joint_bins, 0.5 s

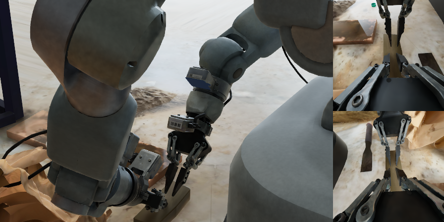R joints -48 62 -45 84 3 -13 -26, 197 124 50, -3 70 -71, 100 4 -1, 17. L joints 58 -35 35 -77 -10 -23 29, 199 155 36, 4 -75 -66, -100 -4 -2, 18. Camera -318 885 697, 51 -73 -46, -82 -57 0

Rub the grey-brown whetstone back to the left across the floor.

128 128 128 128 128 128 128 42 128 127 127 125 127 124 127 44
